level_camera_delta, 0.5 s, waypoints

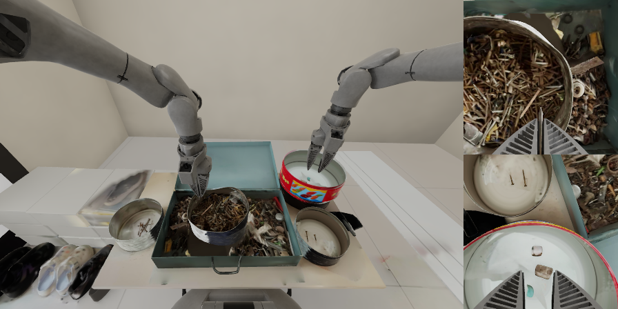R 337 453 519, -2 100 3, -94 -3 34, 33. L -115 494 421, 0 100 2, -100 0 5, 3. Base. Camera 682, 0 60 80, 100 0 0

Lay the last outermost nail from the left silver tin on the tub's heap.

R500500500500500500501 L536504483498509500497 B500500500
